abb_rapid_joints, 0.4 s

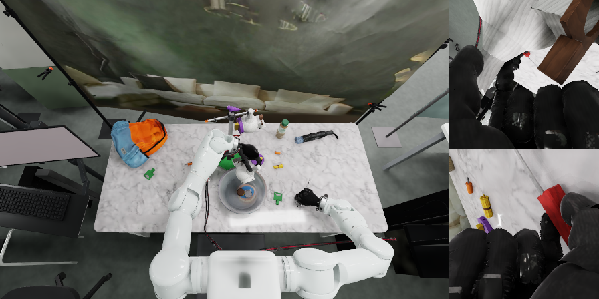R joints -69 -22 22 -66 -98 10 -55, 362 -397 15, 33 -17 -93, -52 -85 -3, 12, tips -16 -155 178, -14 -165 171, -14 -128 91, -2 -131 77, 6 -133 70. L joints 34 -88 -51 -46 9 -43 -67, 441 -96 260, -85 -21 -48, 43 -80 -41, 21, tips -30 148 195, -13 165 189, -29 126 96, -17 127 82, -2 122 75. Camera 47 55 1313, 43 -1 -90, -1 -100 0
T_ROB_R: MoveAbsJ [-69.0,-21.9,22.0,-66.0,-98.2,9.6,-55.5], vmax, fine, tool0;
T_ROB_R: g_MoveTo 12.4;
T_ROB_R: Set_thumb [-15.9,-154.7,177.7];
T_ROB_R: Set_index [-14.0,-165.4,171.1];
T_ROB_R: Set_middle [-13.6,-128.0,91.1];
T_ROB_R: Set_ring [-2.0,-131.0,77.1];
T_ROB_R: Set_little [6.1,-132.6,70.3];
T_ROB_L: MoveAbsJ [33.7,-88.1,-51.3,-46.4,9.1,-42.7,-67.4], vmax, fine, tool0;
T_ROB_L: g_MoveTo 21.2;
T_ROB_L: Set_thumb [-30.2,147.6,194.5];
T_ROB_L: Set_index [-13.3,165.2,189.1];
T_ROB_L: Set_middle [-28.9,126.2,96.4];
T_ROB_L: Set_ring [-17.1,127.0,81.7];
T_ROB_L: Set_little [-2.1,122.3,74.8];

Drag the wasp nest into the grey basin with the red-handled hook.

T_ROB_R: MoveAbsJ [-69.1,-22.8,22.0,-64.5,-98.2,10.3,-56.6], vmax, fine, tool0;
T_ROB_R: g_MoveTo 20.2;
T_ROB_R: Set_thumb [-18.9,-152.0,179.2];
T_ROB_R: Set_index [-15.2,-167.7,172.5];
T_ROB_R: Set_ring [-2.1,-131.1,77.0];
T_ROB_L: g_MoveTo 0.0;
T_ROB_L: Set_thumb [-30.5,148.3,194.3];
T_ROB_L: Set_index [-13.7,165.9,189.5];
